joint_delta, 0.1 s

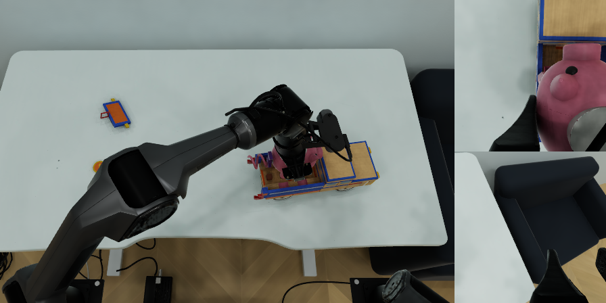R joints -40 59 -35 -6 25 -17, 222 -500 296, 50 -50 -71, -42 -85 30, 42. L joints -55 137 -119 -2 62 24, 292 -143 163, 7 -26 -96, -99 -17 -3, 76. Camera -3 6 854, 40 -1 -92, 0 -100 1

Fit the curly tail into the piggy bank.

R498499498504496493501 L500492507493499501459
